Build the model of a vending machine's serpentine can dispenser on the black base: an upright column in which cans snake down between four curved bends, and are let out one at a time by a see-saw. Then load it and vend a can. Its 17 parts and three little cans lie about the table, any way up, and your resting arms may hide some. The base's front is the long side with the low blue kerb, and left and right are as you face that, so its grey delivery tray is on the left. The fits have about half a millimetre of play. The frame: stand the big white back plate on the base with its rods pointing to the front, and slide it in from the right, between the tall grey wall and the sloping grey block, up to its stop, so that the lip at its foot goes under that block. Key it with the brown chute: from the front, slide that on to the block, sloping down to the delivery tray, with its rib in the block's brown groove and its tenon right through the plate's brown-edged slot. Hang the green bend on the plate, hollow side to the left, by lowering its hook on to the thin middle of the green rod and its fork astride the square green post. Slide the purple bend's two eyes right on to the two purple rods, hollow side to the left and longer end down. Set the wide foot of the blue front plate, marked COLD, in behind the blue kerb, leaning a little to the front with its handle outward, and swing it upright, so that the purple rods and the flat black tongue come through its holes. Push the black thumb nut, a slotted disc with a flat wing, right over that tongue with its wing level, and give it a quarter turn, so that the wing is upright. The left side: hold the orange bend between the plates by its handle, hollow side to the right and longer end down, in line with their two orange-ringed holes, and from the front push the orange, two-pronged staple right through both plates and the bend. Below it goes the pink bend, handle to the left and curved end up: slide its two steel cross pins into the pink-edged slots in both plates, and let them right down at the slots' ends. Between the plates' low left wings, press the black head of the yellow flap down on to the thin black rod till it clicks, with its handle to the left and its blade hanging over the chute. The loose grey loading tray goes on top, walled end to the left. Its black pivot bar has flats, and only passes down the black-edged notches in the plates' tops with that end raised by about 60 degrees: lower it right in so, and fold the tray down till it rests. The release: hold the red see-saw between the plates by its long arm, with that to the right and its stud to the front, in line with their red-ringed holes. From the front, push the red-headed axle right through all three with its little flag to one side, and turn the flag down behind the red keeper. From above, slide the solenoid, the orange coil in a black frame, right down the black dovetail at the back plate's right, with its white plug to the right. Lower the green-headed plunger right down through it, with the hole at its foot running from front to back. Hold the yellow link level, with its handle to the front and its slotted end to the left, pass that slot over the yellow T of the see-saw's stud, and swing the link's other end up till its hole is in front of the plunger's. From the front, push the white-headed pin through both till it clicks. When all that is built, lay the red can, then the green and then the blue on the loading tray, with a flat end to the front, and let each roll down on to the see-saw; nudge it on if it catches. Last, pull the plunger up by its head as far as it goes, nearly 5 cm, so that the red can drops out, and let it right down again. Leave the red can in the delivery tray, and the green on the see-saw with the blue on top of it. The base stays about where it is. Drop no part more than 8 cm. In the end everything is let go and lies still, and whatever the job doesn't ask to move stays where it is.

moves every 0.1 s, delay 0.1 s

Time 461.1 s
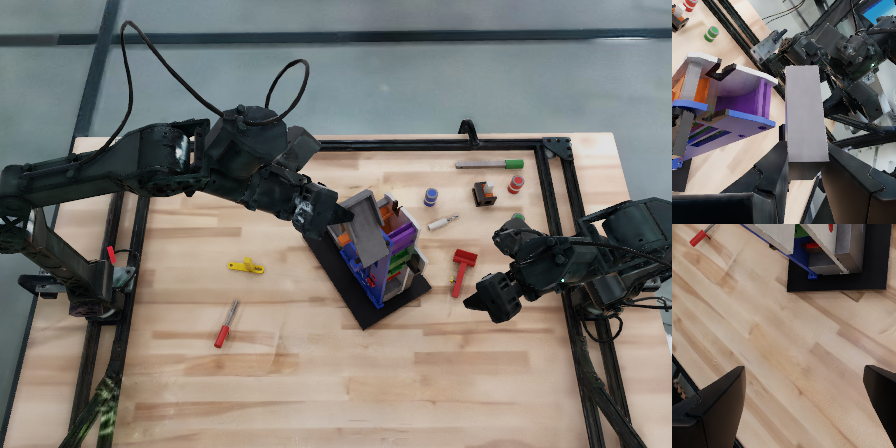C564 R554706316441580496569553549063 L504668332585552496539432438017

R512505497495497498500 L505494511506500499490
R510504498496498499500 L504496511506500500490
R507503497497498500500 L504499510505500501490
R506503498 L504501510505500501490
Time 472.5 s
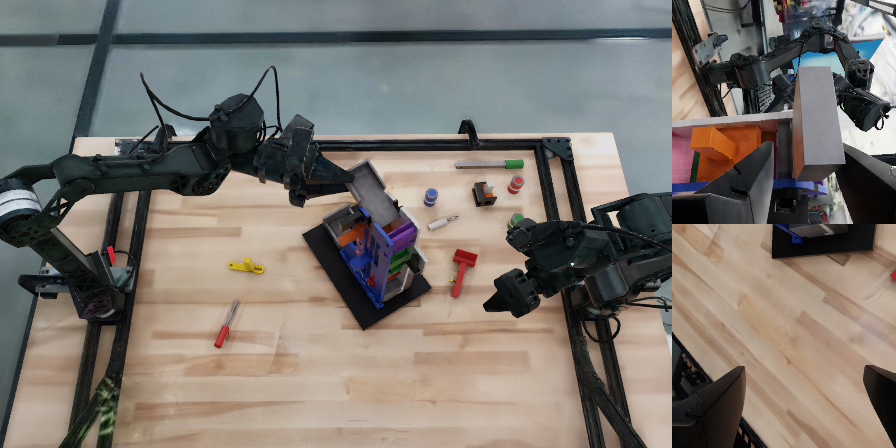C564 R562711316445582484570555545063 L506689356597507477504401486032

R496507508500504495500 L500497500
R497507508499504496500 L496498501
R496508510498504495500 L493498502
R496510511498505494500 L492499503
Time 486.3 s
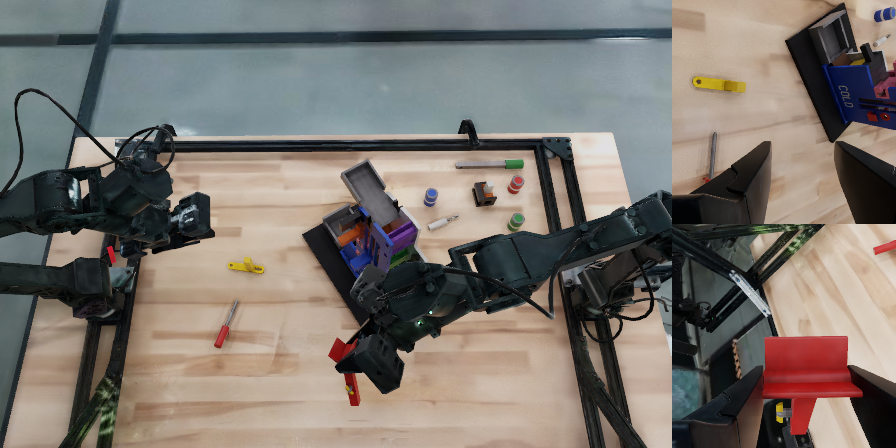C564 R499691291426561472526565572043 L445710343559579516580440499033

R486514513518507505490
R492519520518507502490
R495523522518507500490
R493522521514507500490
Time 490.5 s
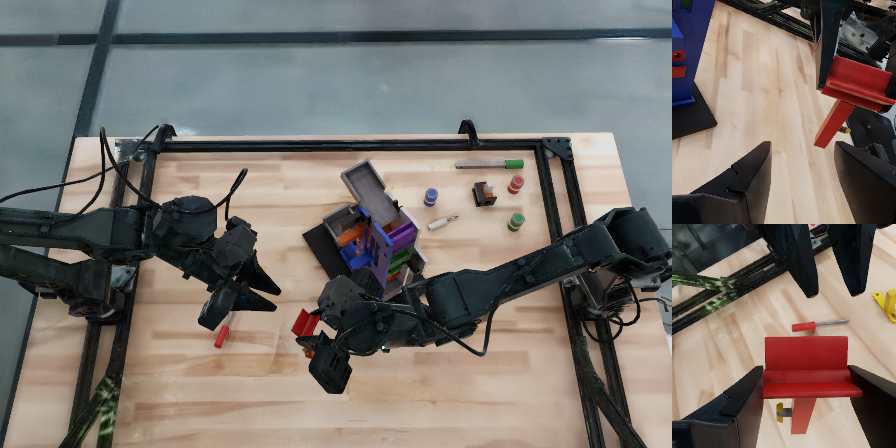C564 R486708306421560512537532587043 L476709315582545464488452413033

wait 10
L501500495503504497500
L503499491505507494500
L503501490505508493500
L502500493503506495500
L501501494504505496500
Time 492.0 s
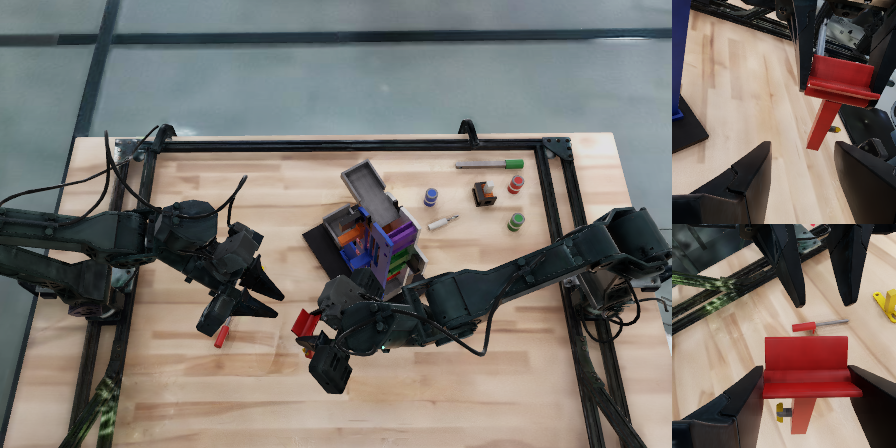C564 R486708306421560512537532587043 L477709312582541460478458412033

L501500493504505496500
L500500493504506496500
L500501493503506496500
L500501494503505496500
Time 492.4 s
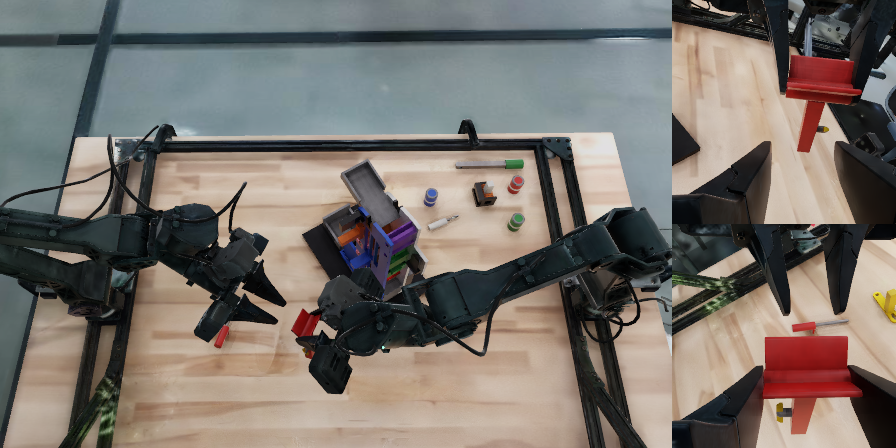C564 R486708306421560512537532587043 L477709309581538456469464412033

L501501496502503498500
L502501497
L503502497500501499500
L503501497
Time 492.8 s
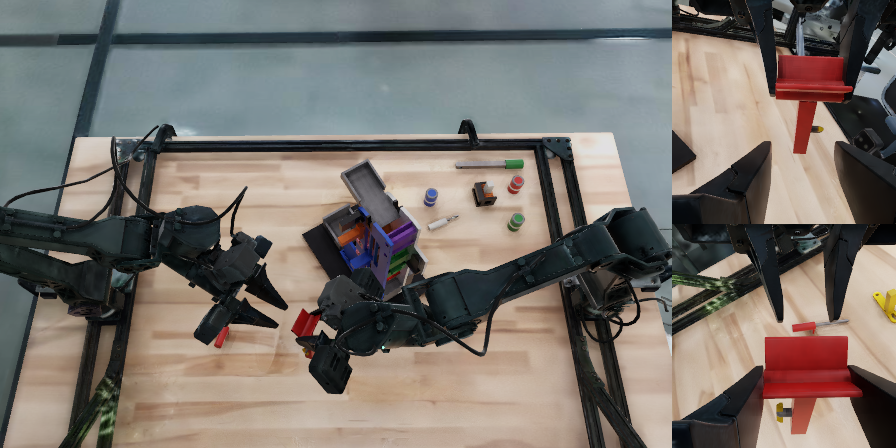C564 R486708306421560512537532587043 L478709308581537453465467413033

L503502496501501499500
L503503497
L503502496501501499500
L504501497
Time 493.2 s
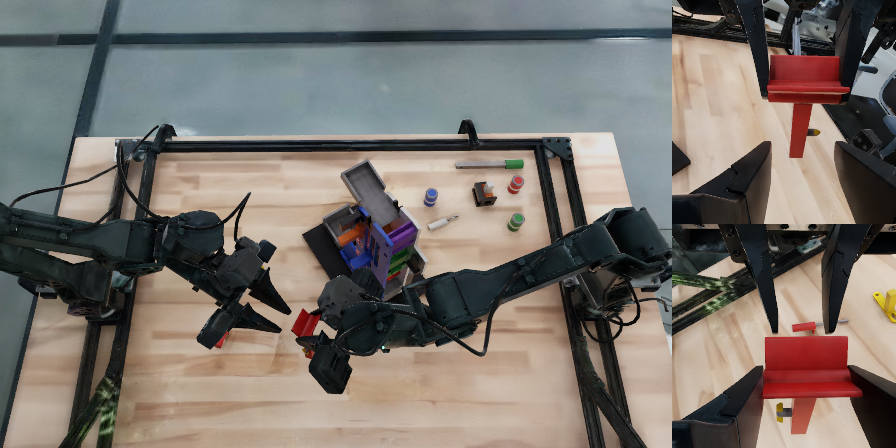C564 R486708306421560512537532587043 L479710306580536453463468413033

L504502497501501499500
L503503497
L502502498
hold
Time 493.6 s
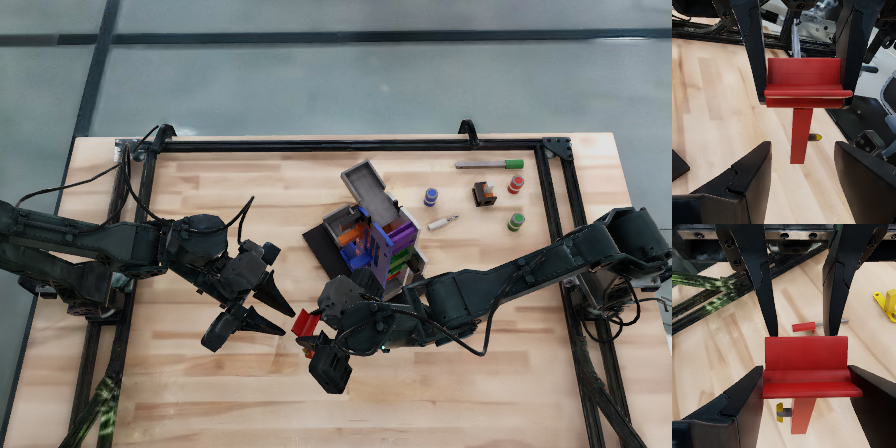C564 R486708306421560512537532587043 L481710305580535452462469413033

hold
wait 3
L504501498
L507502495
L508504495
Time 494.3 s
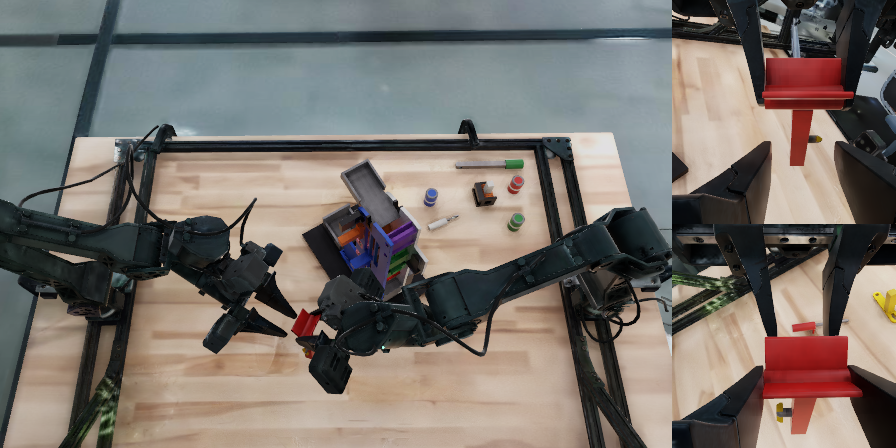C564 R486708306421560512537532587043 L482711304580535452461469413033

L507504496500501499500
L506502496
L505502496
L505502497
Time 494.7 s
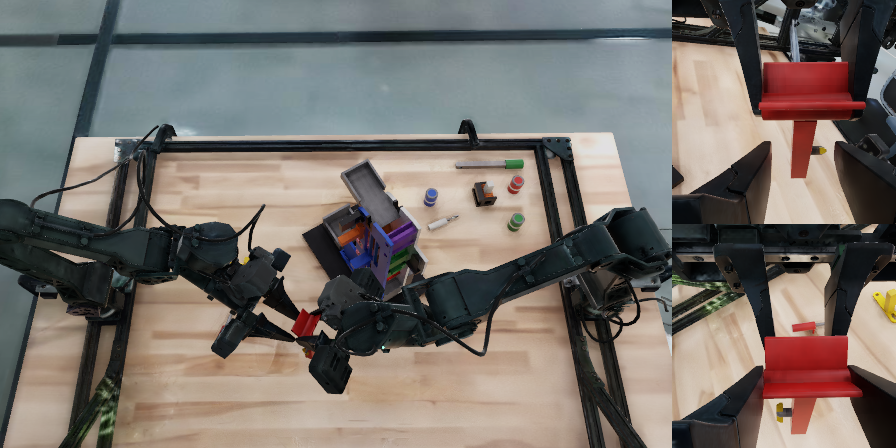C564 R486708306421560512537532587043 L484712303580535452461470413033

L505502497
L505502498
L504502497
L504501497
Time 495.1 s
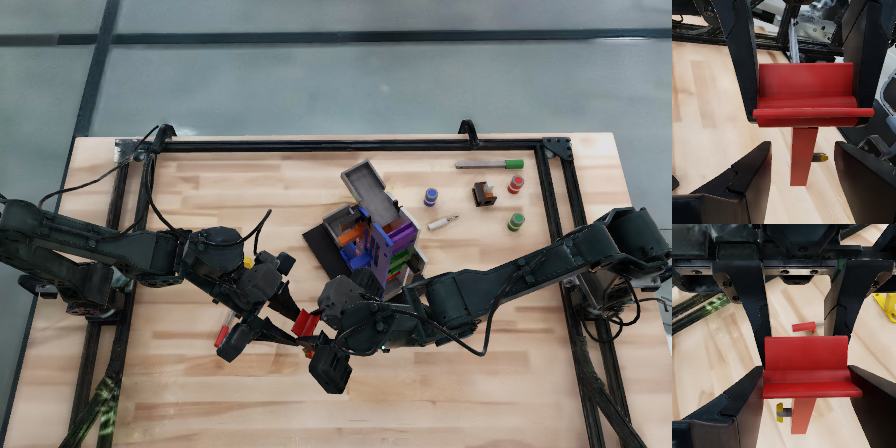C564 R486708306421560512537532587043 L486713302580535452460470413033

L504502498
L504502498
L503502498
L504501498
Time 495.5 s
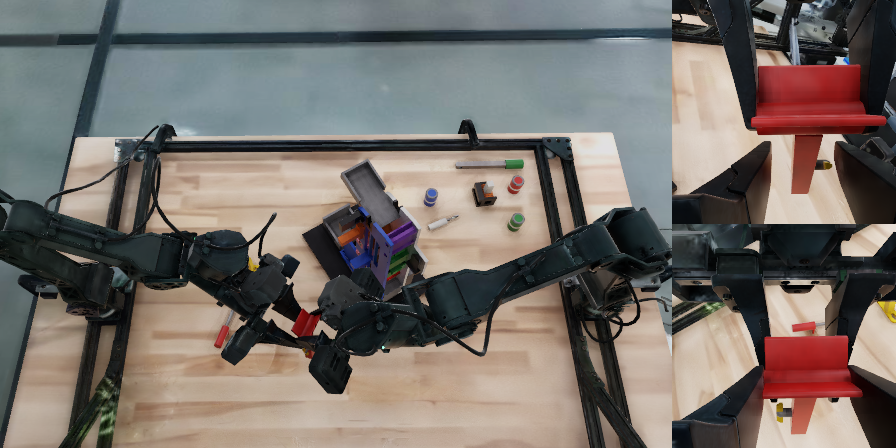C564 R486708306421560512537532587043 L488713301580535451460470413033

L504502498500500499500
L504501497
L503502498
L502502499500500500467
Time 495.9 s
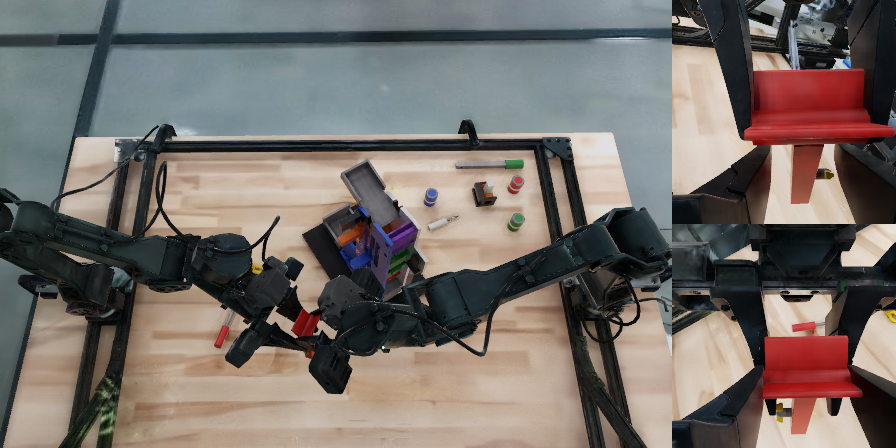C564 R486708306421560512537532587043 L489714300580534451460470413033

L501501499500500500467
L500501500500500500480
L500500500500500500489
L500501500500500500490
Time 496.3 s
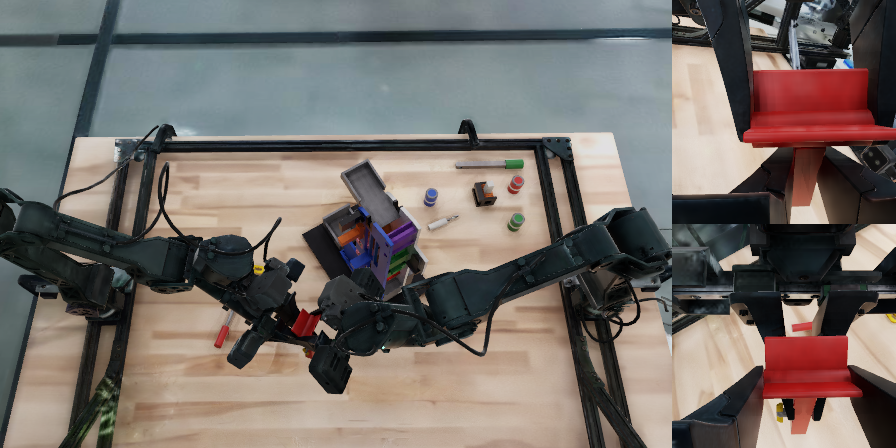C564 R486708306421560512537531587043 L490714300581534451460471413012

L500500500500500500490
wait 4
R500500500500500500515
R500500500500500500515
R500500500500500500513
hold
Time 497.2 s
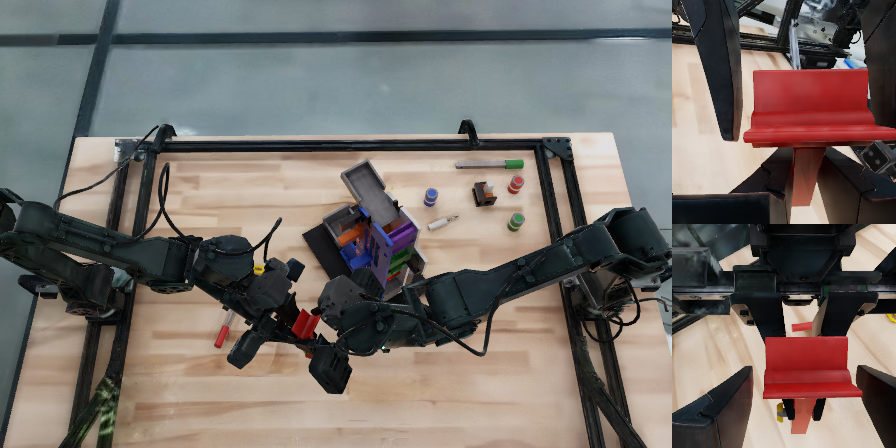C564 R486708306421560512537531587056 L490714300580534452460471413012

hold
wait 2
R506496499
R512492498
R519488497
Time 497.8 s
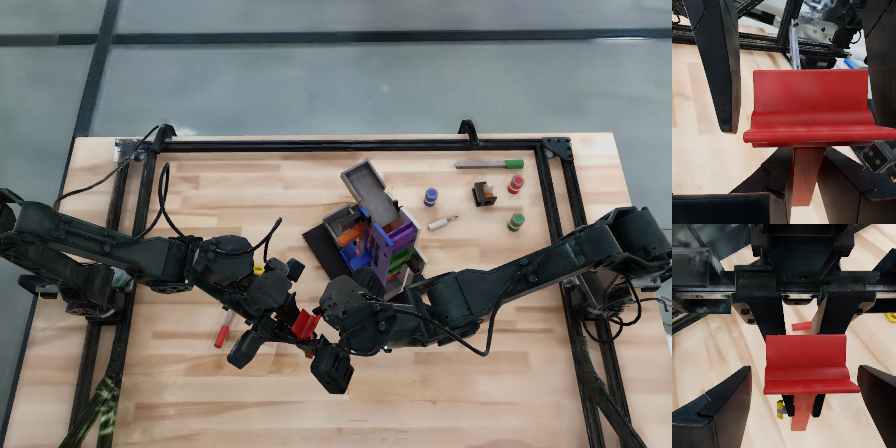C564 R488707306421560512537531588056 L490714300580534452460471413012

R522486497
R523485496
R522484497
R513491498
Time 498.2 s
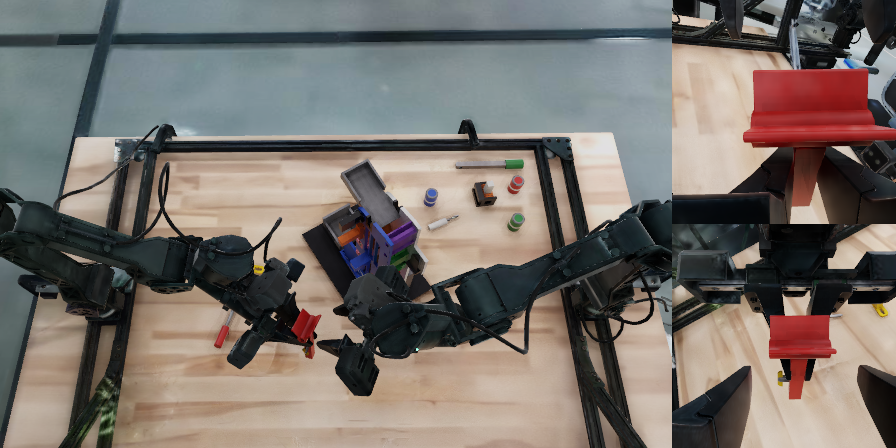C564 R496701305421560512536531588056 L490714300580534452460471413012

R504497500
hold
hold
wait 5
R503491499498505505473 L508489503495495497490
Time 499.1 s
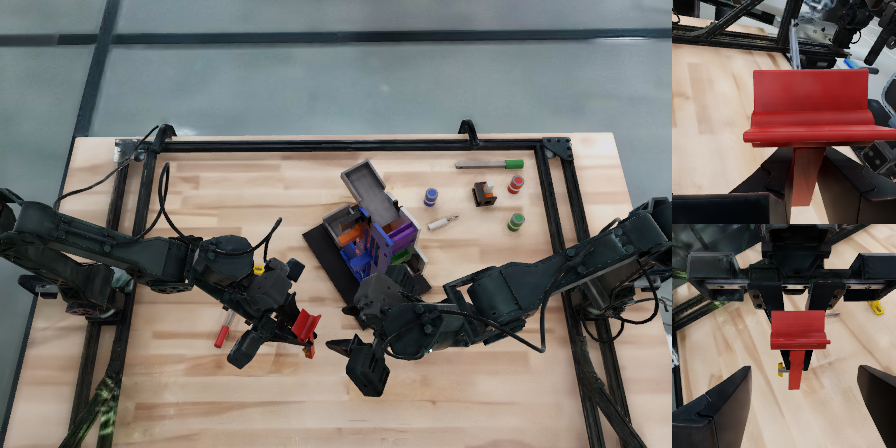C564 R498699304421560512537531588056 L490714300580534452460471413012

R505482499496511509473 L516478506490491494490
R507478498495513512483 L519472508486489493490
R508477499495513513500 L517472508486489493490
R509479499494512513500 L515471508485490493490
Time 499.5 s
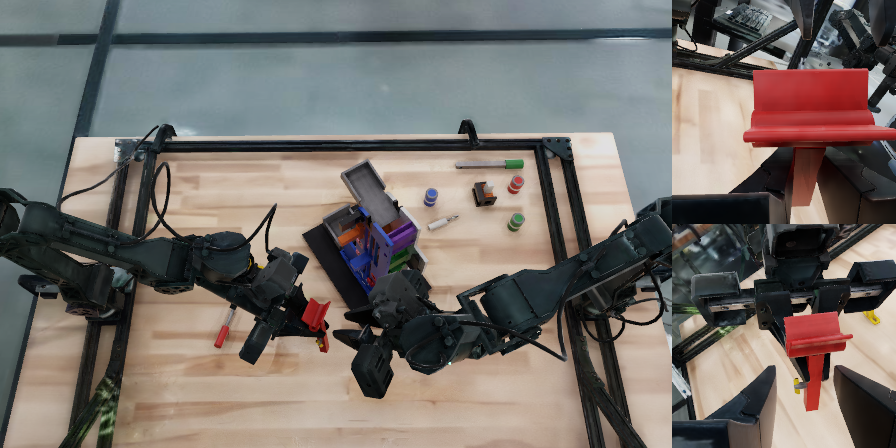C564 R500693303416550520544540580030 L496706302588522458468461413012

R510479499494512513500 L514472509485491492490
R511479500493512512500 L512472509485492492490
R512478501493512513500 L510472509485492492490
R513479500492511513500 L509472509484493492490
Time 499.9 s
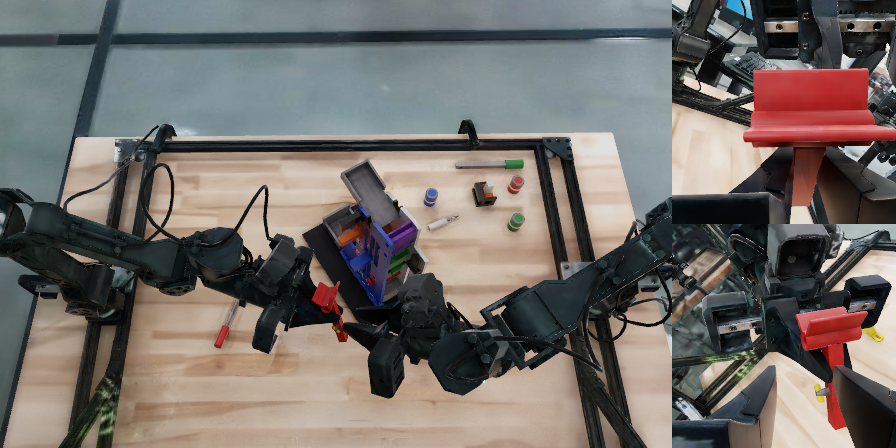C564 R504685303413537531548555569030 L502694305594504467474448419012

R514480500492510513500 L507473508484494492490
R515480500492510513500 L505473509484495491490
R515481501492510514500 L504472509484495491490
R517482501492510513500 L503473509483496491490
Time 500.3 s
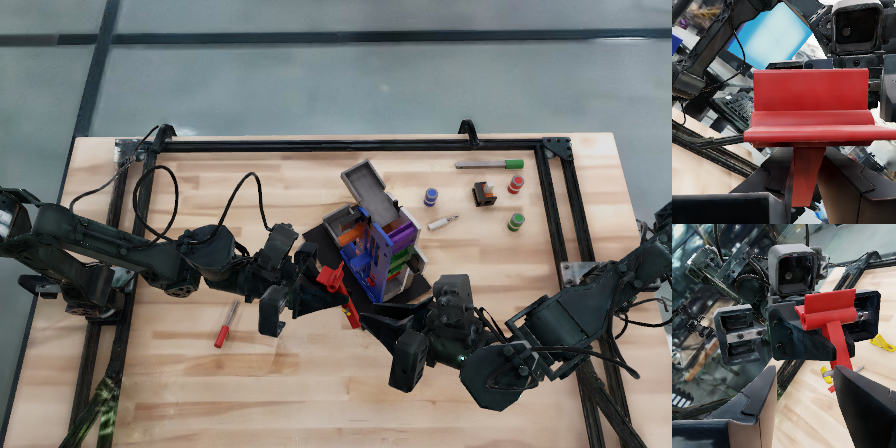C564 R509676302412524541545570555030 L505683309596486476473434430012

R517482502491509513500 L502474509483497491490
R509488503494506509500 L500481507487498493490
R500496503497503504500 L499488504492499495490
R497499504 L499492503495499497490
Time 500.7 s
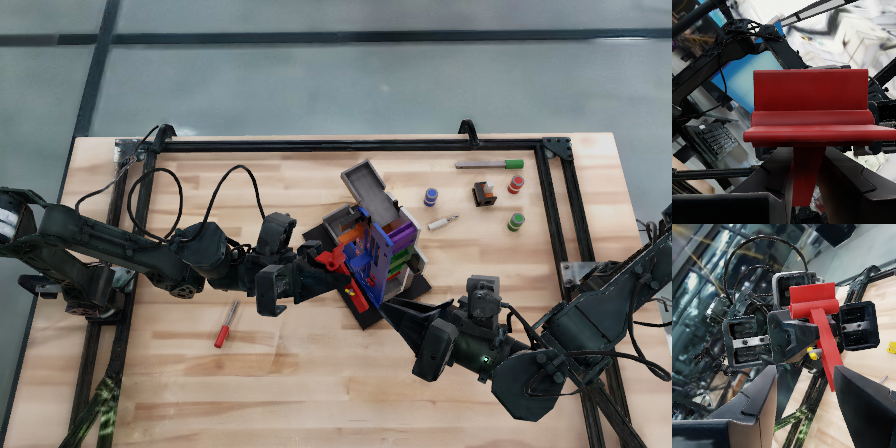C564 R513671303414515548539582543030 L505674312595472485468424443012

R497500503499501501500 L500493503495500497490
R497499502 L500493502496500498490
R497499502 L500494502496500498490
R497500502500500501500 L499494502496500498490
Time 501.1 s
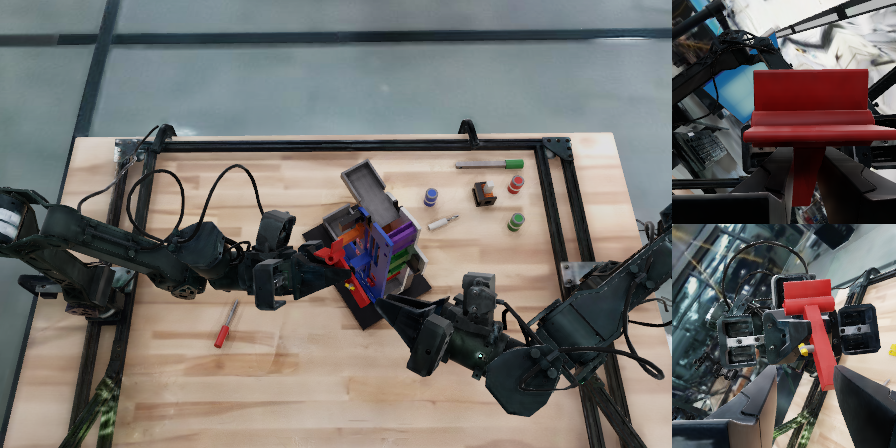C564 R512670304414515549538582542030 L505671313594468487466422447012

R498500501 L499496502497500498490
L500496502498499498490
L500496501497500498490
L499495502497500498490
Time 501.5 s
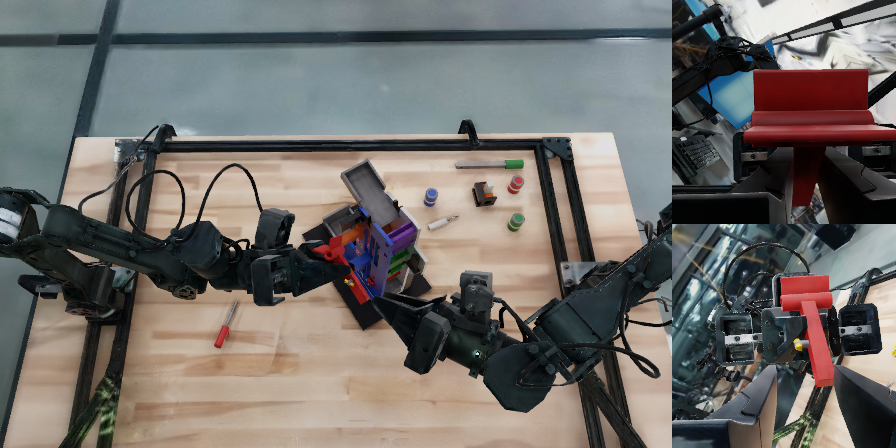C564 R511670304414514549538583542030 L505669314593465489464421450012

L499495502497500498490
L499495502497500498490
L499495502496500498490
L499495502496500498490
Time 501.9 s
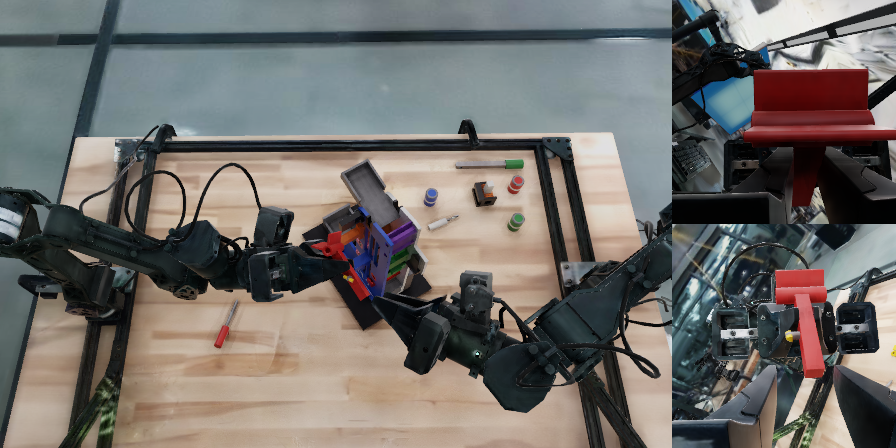C564 R511670304414514549538583542030 L505667315592462491462420453012

L500495502496500498490
L500496501497500498490
L500497501
hold
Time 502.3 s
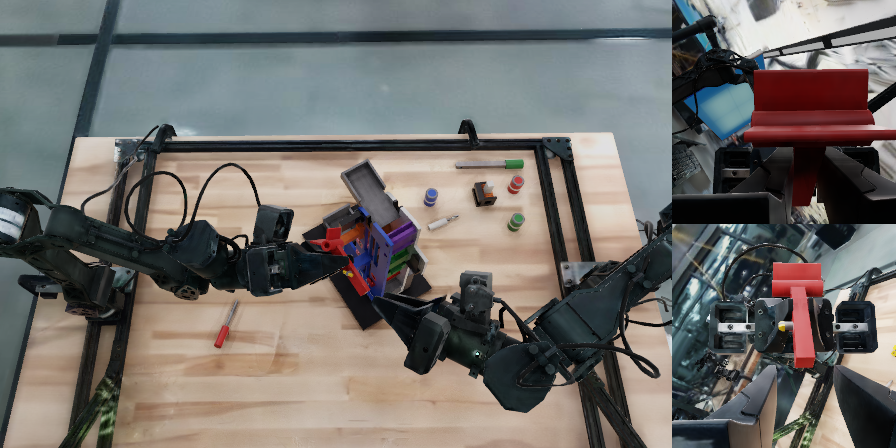C564 R511670304414514549538583542030 L505665315591459493460419457012

hold
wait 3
R493501505
R488501509
R488502509
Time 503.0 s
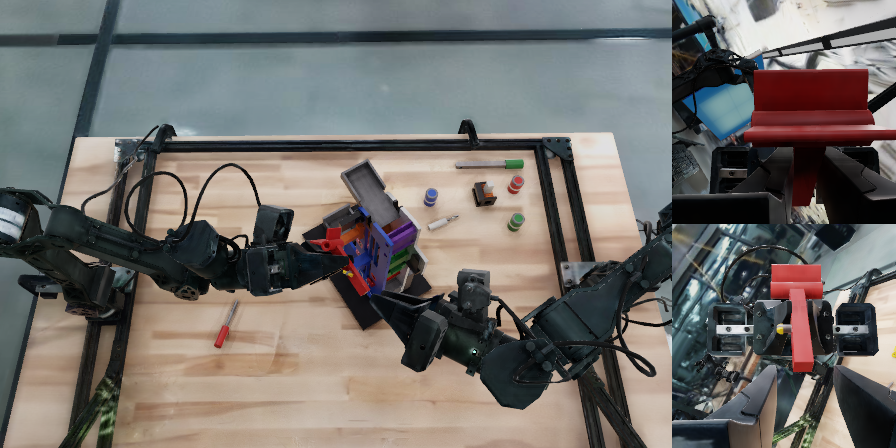C564 R509671306414514549538583542030 L505665315591459493460419457012

R490501506
R491501506
R493500505
R494501504500500501500
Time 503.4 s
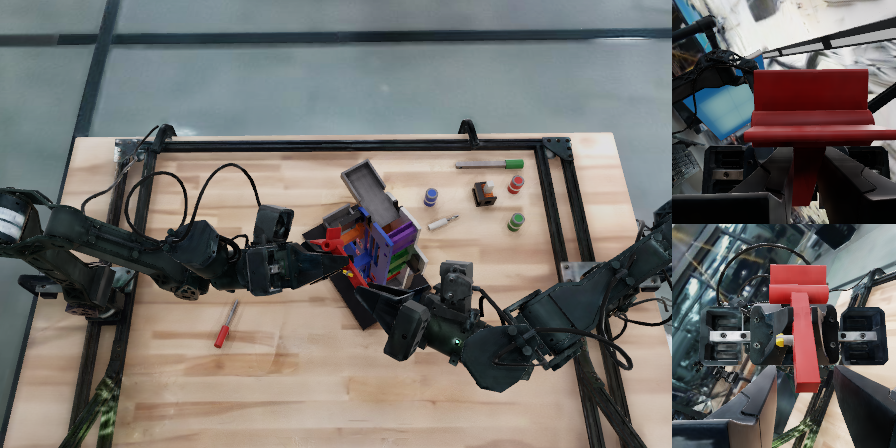C564 R505671308414514549538583542030 L505665315591459493460419457012

R496501503
R497501502
R497501502
R496501503
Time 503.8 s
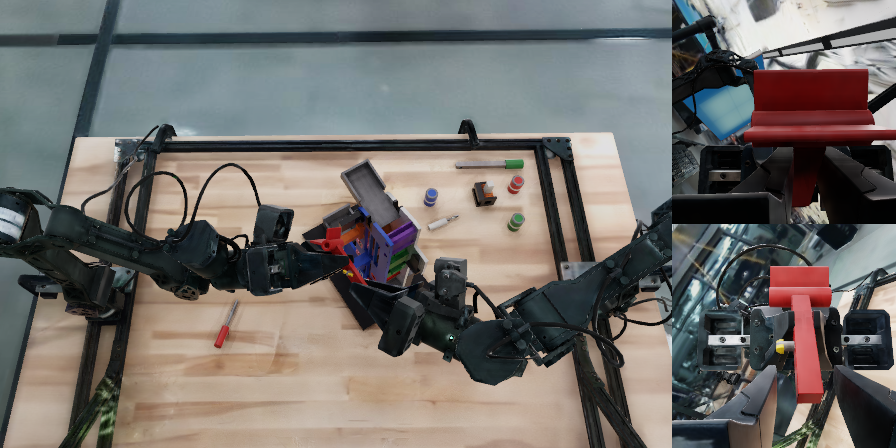C564 R504671309414514549537583542030 L505665315591459493460419457012

R495501503
R496500503
R498500501500500500469
R500500500500500500469
